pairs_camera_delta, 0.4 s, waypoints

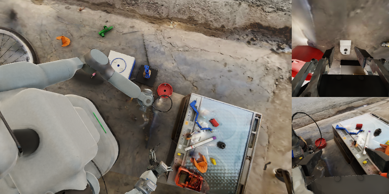R 114 283 852, 56 -54 63, 74 67 -7, 101. L 21 -24 1244, 9 -13 99, -95 -30 4, 50. Camera 1253, 0 -11 -99

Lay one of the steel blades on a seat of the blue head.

L: position x=-1 y=+0 z=+6 rotation rx=-0.1 ry=-0.1 rz=-0.1 grip=-1
